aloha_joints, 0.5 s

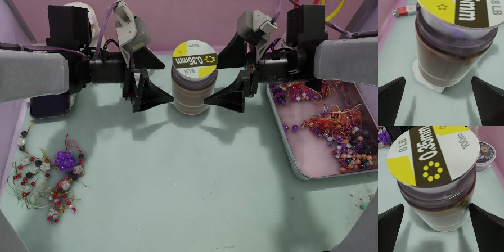R joints 0 114 65 -10 -79 -55, 387 -57 88, 11 98 -16, 99 -12 -6, 87. L joints -4 112 62 5 69 40, 399 38 77, 18 -95 -25, -98 -21 7, 87. Camera 46 13 562, 45 -4 -89, -4 -100 3
[-0.066, 1.958, 1.075, 0.080, 1.212, 0.703, 1.00, -0.008, 1.998, 1.136, -0.172, -1.379, -0.962, 1.00]

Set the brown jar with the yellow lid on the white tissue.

[-0.027, 1.952, 1.055, 0.073, 1.226, 0.765, 1.00, -0.067, 1.983, 1.134, -0.211, -1.296, -1.029, 1.00]
